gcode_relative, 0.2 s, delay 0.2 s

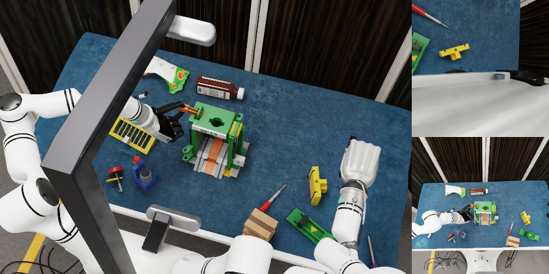R 426 -387 281, 45 30 -84, 88 0 47, 39, tips -14 73 141, -26 128 140, -27 81 80, -45 84 77, -63 89 72. L 476 80 213, 87 -49 -1, 0 1 -100, 16, tips 11 83 137, 24 118 136, 30 85 81, 49 88 78, 67 93 74. Camera -295 -242 1502, 47 16 -87, 31 -95 0

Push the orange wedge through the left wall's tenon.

T1 G91 G1 X0.0 Y0.0 Z0.0 A0.0 B0.0 C0.0 S45.1
T2 G91 G1 X-0.2 Y-2.0 Z-0.2 A0.0 B0.0 C0.0 S0.0
